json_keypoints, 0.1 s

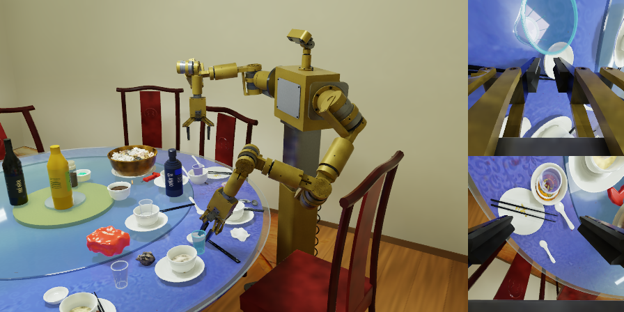R 407 -256 211, 0 0 -100, 97 -25 0, 89. L 566 395 47, 28 -40 -87, 51 -71 49, 20. Camera 931 1744 877, -32 -88 -34, -94 34 0
{"right": {"points": [407.0, -256.4, 330.6, 354.1, -242.5, 210.6, 460.2, -269.4, 210.6]}, "left": {"points": [532.3, 442.7, 151.8, 576.3, 381.0, 56.6, 556.1, 409.3, 37.3]}}

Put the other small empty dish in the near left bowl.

{"right": {"points": [406.7, -256.4, 330.6, 353.5, -242.3, 210.5, 460.9, -269.6, 210.8]}, "left": {"points": [532.9, 438.1, 146.2, 578.7, 375.1, 52.2, 555.4, 406.9, 30.3]}}
